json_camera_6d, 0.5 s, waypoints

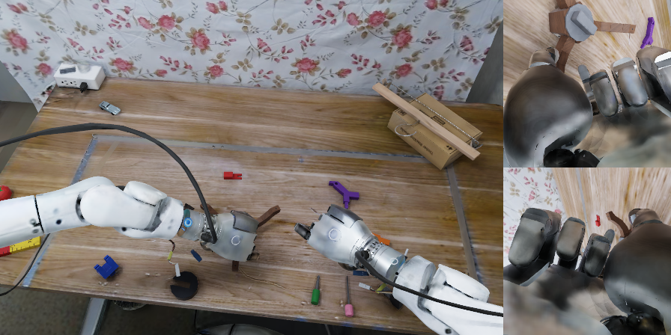R 136 143 795, -18 24 95, 68 73 -6, 29, tips 31 -139 245, 30 -177 244, 29 -143 144, 51 -138 138, 63 -148 117. L -32 179 888, 3 12 99, 100 4 -4, 37, tips -45 146 230, -44 195 230, -14 157 133, 6 159 130, 23 168 117. Camera 891, 0 -60 -80
{"right": {"position": [0.136, 0.143, 0.795], "rotation": [0.716, -0.634, 0.292, 0.675, 0.735, -0.061], "gripper": 0.029, "thumb": [0.031, -0.139, 0.245], "index": [0.030, -0.177, 0.244], "middle": [0.029, -0.143, 0.144], "ring": [0.051, -0.138, 0.138], "little": [0.063, -0.148, 0.117]}, "left": {"position": [-0.032, 0.179, 0.888], "rotation": [0.043, -0.992, 0.121, 0.998, 0.038, -0.039], "gripper": 0.037, "thumb": [-0.045, 0.146, 0.230], "index": [-0.044, 0.195, 0.230], "middle": [-0.014, 0.157, 0.133], "ring": [0.006, 0.159, 0.130], "little": [0.023, 0.168, 0.117]}}

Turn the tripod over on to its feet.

{"right": {"position": [0.136, 0.143, 0.795], "rotation": [0.720, -0.630, 0.290, 0.672, 0.738, -0.065], "gripper": 0.031, "thumb": [0.031, -0.139, 0.245], "index": [0.030, -0.177, 0.244], "middle": [0.029, -0.143, 0.144], "ring": [0.051, -0.138, 0.138], "little": [0.063, -0.148, 0.117]}, "left": {"position": [-0.032, 0.182, 0.923], "rotation": [0.043, -0.991, 0.125, 0.999, 0.038, -0.037], "gripper": 0.028, "thumb": [-0.043, 0.150, 0.229], "index": [-0.042, 0.190, 0.229], "middle": [-0.014, 0.157, 0.133], "ring": [0.006, 0.159, 0.130], "little": [0.023, 0.168, 0.117]}}
